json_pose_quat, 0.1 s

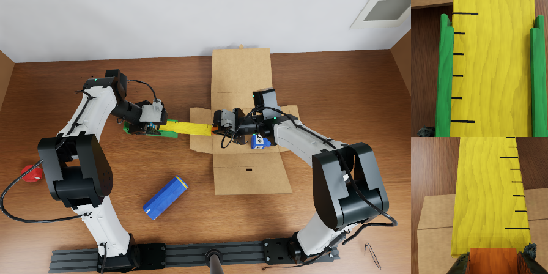R 370 -23 103, 14 86 -48, 99 -13 6, 20. L 397 171 84, -3 -56 -83, -99 12 -4, 47. Camera 68 20 797, 37 -1 -93, -4 -100 -1
{"right": {"position": [0.370, -0.023, 0.103], "rotation": [0.315, -0.638, -0.579, -0.398], "gripper": 0.020}, "left": {"position": [0.397, 0.171, 0.084], "rotation": [0.207, 0.629, -0.719, 0.211], "gripper": 0.047}}

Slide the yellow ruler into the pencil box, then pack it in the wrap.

{"right": {"position": [0.373, -0.016, 0.110], "rotation": [0.311, -0.631, -0.584, -0.405], "gripper": 0.018}, "left": {"gripper": 0.036}}
